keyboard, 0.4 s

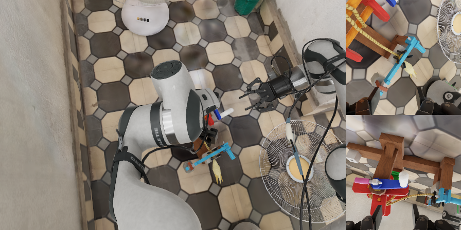R 355 799 307, -82 48 -32, 48 26 -84, 50. L 152 714 131, 39 88 -27, 82 -46 -34, 60. Camera 1003, 8 95 30, 100 -8 0

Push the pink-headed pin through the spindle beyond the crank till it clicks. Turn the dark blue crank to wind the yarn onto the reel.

esc
